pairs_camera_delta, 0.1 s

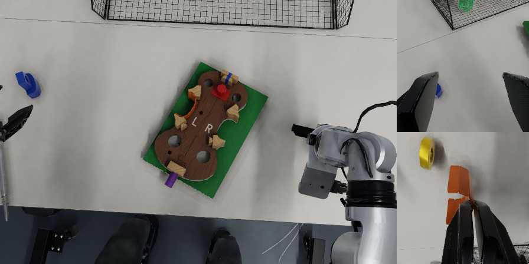R 219 19 781, 9 -1 100, -97 -23 9, 3. L -303 -52 682, 46 -60 66, 84 52 -12, 60. Camera 823, 0 -23 -97

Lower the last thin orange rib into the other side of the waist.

R: position x=-36 y=-14 z=-27 rotation rx=+1.0 ry=-1.6 rz=+1.0 grip=-2 | L: position x=+0 y=+0 z=+0 rotation rx=+0.1 ry=+0.0 rz=+0.0 grip=+1
